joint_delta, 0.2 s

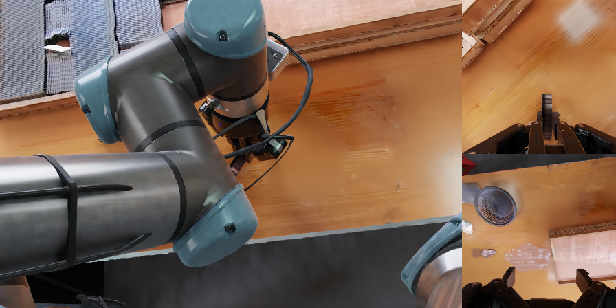R joints 46 -127 112 -96 -70 -41, 374 -361 412, 48 1 -88, -2 100 0, 88. L joints 30 -90 136 -136 -90 -206, 305 55 38, 0 0 -100, -56 -83 0, 17. Camera 7 5 713, 39 10 -91, 4 -100 -9

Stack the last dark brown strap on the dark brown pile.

R500500500500500500501 L499467481551500499490
